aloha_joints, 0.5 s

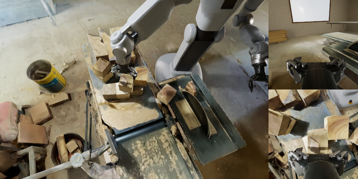R joints -129 -73 -16 62 -31 38 56, 478 -603 172, 0 0 -100, 18 98 0, 102. L joints 86 -77 -34 -117 -10 26 4, 539 227 113, 95 -12 -27, -13 -99 -3, 102. Camera 923 -545 918, -45 0 -89, 0 100 0
[1.494, -1.350, -0.592, -2.045, -0.183, 0.461, 0.061, 1.00, -2.248, -1.282, -0.275, 1.080, -0.538, 0.670, 0.983, 1.00]

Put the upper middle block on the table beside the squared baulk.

[1.494, -1.350, -0.592, -2.045, -0.183, 0.461, 0.061, 1.00, -2.273, -1.279, -0.258, 1.079, -0.519, 0.654, 0.958, 1.00]
